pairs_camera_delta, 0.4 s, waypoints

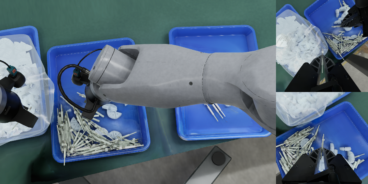R -119 19 890, -32 21 92, 38 -86 33, 4. L -265 54 786, 8 22 97, 88 44 -17, 3. Camera 887, 0 -36 -93

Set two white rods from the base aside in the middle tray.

R: position x=-6 y=+1 z=+20 rotation rx=+0.0 ry=+0.1 rz=-0.2 grip=-2 | L: position x=+0 y=+0 z=+0 grip=-3
